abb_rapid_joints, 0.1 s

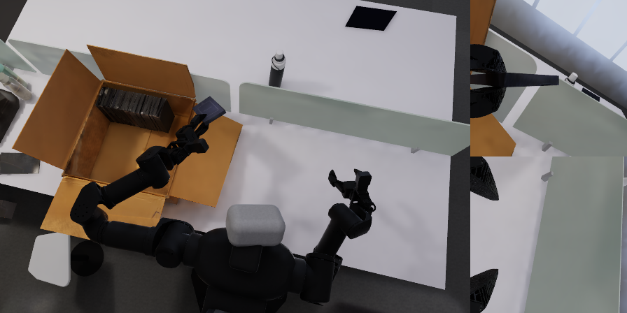R joints -3 -7 -18 -133 36 71 68, 477 -335 237, 77 23 -60, 26 -96 -3, 92. L joints 38 84 35 -139 37 36 5, 523 282 379, 88 -26 -39, -47 -50 -73, 15. Camera 12 3 1624, 29 9 -95, 23 -97 -3
T_ROB_R: MoveAbsJ [-2.9,-6.9,-17.5,-133.4,36.1,71.5,68.0], vmax, fine, tool0;
T_ROB_R: g_MoveTo 92.4;
T_ROB_L: MoveAbsJ [38.0,84.0,34.6,-139.5,37.2,36.4,5.2], vmax, fine, tool0;
T_ROB_L: g_MoveTo 14.7;

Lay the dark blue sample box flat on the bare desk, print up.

T_ROB_L: MoveAbsJ [39.9,92.2,31.0,-140.2,37.2,34.4,12.0], vmax, fine, tool0;
T_ROB_L: g_MoveTo 8.3;
